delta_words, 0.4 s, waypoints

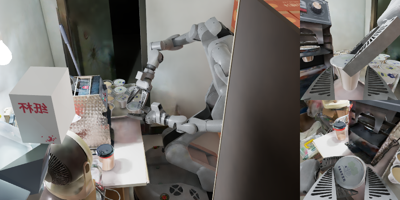R -94 1121 1582, -40 73 -56, -81 1 59, 93. L -102 1159 1579, -85 10 52, 53 -1 85, 98. Camera 1298, 0 56 83, 100 0 0

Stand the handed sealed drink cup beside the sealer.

R left 5 up 3 away 2 cw 1 tipleft 1 close 3 L left 4 up 1 away 1 tipaway 0 open 1
